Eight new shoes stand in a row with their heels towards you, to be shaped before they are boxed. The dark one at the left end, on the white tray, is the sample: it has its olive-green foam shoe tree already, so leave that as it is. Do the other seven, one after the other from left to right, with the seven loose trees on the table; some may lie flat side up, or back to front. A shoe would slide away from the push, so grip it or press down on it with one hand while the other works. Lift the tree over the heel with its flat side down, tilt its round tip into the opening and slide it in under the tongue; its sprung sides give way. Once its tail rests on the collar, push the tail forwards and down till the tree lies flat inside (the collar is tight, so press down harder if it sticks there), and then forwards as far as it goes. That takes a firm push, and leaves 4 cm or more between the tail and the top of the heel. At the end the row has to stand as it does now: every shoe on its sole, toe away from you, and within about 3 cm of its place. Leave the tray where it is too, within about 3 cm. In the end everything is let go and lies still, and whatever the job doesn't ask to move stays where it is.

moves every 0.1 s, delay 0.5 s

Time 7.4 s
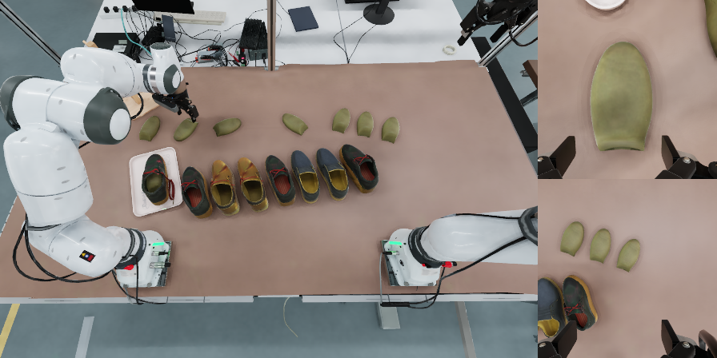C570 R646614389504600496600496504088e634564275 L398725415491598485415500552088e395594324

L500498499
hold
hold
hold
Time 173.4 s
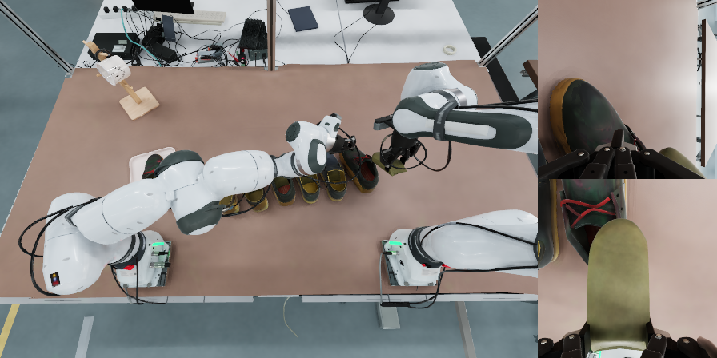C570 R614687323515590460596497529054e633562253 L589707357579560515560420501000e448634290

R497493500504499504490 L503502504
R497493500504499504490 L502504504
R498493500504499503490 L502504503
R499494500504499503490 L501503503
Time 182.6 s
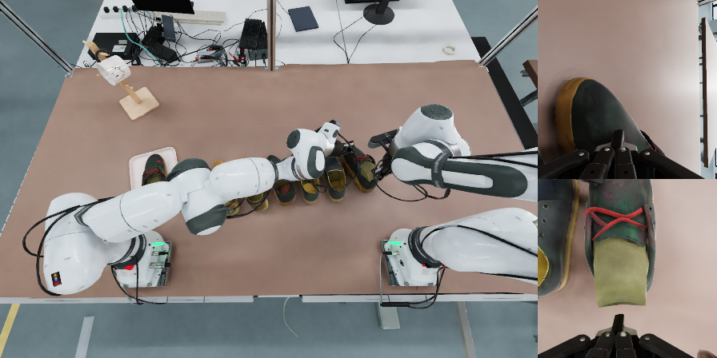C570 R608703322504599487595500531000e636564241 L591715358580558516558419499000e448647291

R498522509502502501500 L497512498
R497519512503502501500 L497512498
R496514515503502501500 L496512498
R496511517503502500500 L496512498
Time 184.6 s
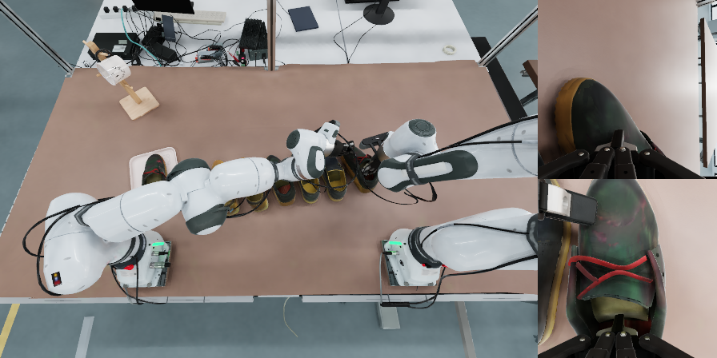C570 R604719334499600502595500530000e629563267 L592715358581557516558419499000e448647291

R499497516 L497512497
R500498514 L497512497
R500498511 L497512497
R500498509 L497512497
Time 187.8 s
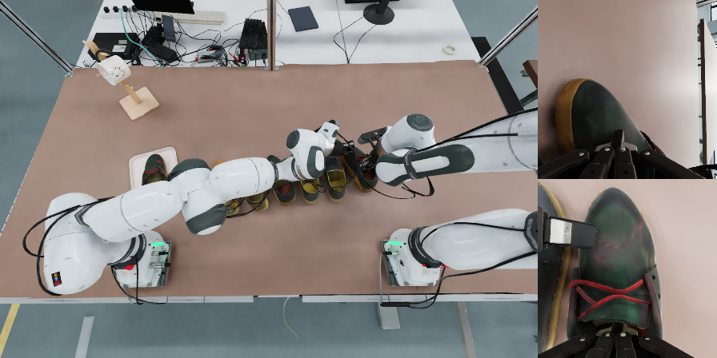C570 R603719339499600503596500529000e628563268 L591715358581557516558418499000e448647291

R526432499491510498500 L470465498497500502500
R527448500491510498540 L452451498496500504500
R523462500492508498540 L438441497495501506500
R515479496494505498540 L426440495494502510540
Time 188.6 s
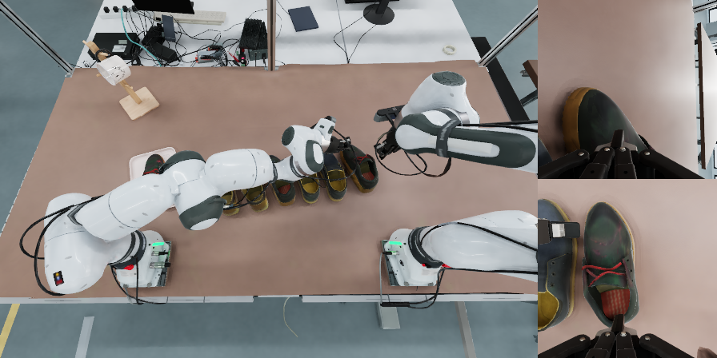C570 R609690340501599490598501520006e634563247 L586710362581557517558418498000e446635293

R503500490498500498528 L435474489493500512540
R502500492499500499516 L455484487494499508537
R501499494500500499505 L472491486495499505524
R500499496 L482495487496499504511
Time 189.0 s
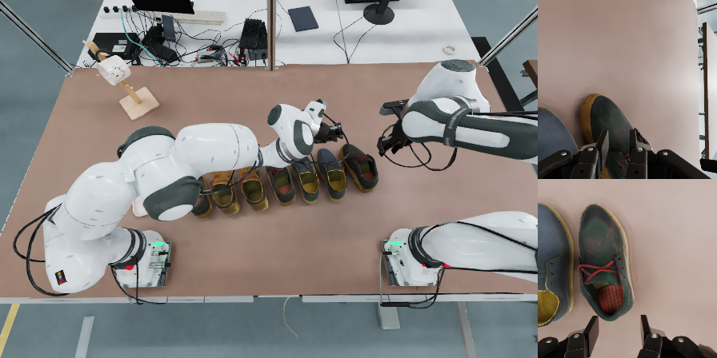C570 R611686341501599487598501517048e634563247 L572695364577562514563422498026e439611294

R500499496 L486495490497499503500
R499499497 L487493493497499502500
R499499497 L488491495497498502500
R499499497 L489491495497499502500
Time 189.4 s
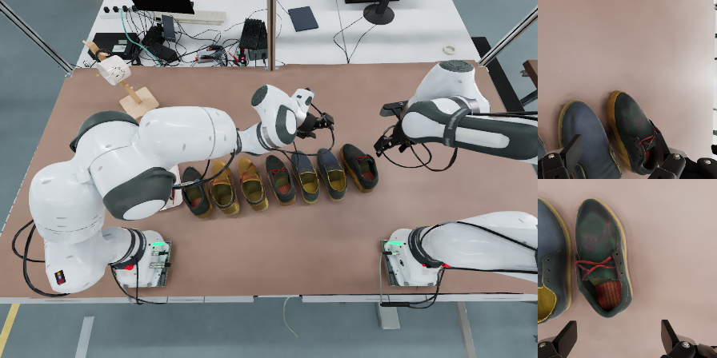C570 R612686340503599485599500517088e634563247 L555687365570571510571430500082e430595292

R500499497 L491492495
R500499498 L494495496
L497499498
hold
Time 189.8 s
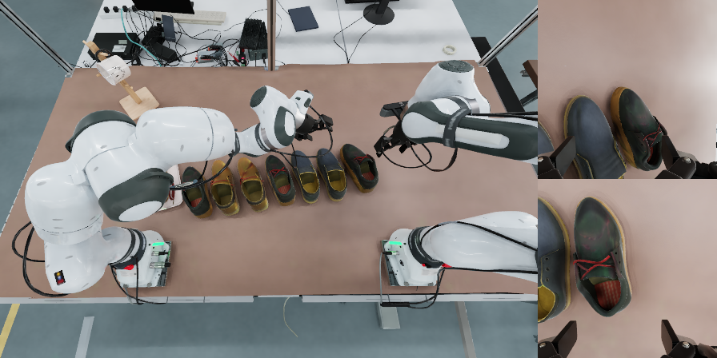C570 R612686340503599485599499517088e634563247 L553688364569572509572431500088e429593291

L502503501
L503502501
L504501502
L504501502
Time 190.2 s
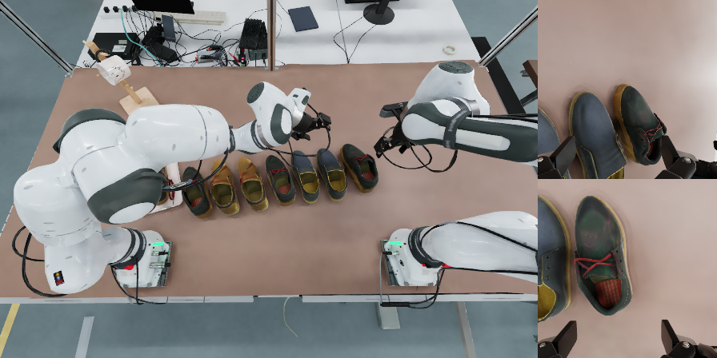C570 R612686339503599485599499517088e634563246 L550685363568573508573432502088e427591290

L503501502
L503501502
L503501502
L503501502
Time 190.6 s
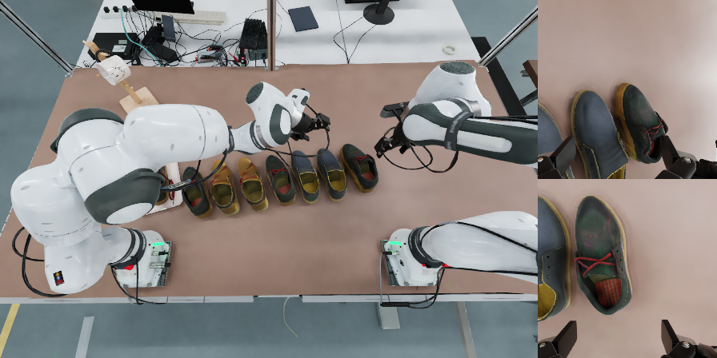C570 R612686338503599486599499517088e635563245 L550686362567573508574432503088e427590289

L503501502
L503501502
L503500502
L502500502
L501499502
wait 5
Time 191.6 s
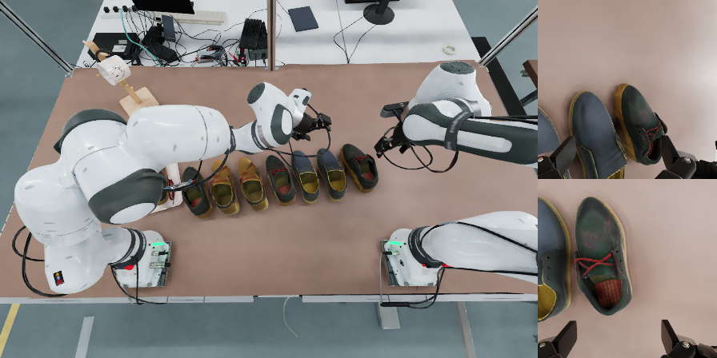C570 R612686339503599486599499517088e635563245 L551686362568573508573432502088e428591290

done
